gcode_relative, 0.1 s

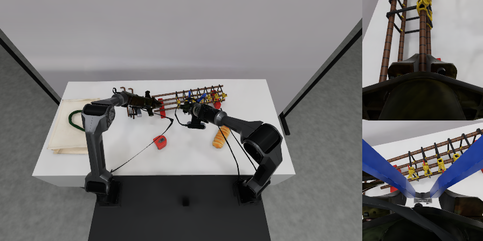R 384 -60 213, 65 20 -74, 2 -97 -25, 51. L 467 116 110, 32 -66 -68, -95 -19 -26, 12. Camera -161 3 1003, 51 -1 -86, -1 -100 1

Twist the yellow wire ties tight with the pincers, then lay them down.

T1 G91 G1 X5.5 Y-9.7 Z4.6 A0.0 B-2.1 C-1.8 S46.6
T2 G91 G1 X0.0 Y0.0 Z0.0 A0.0 B0.0 C0.0 S0.0
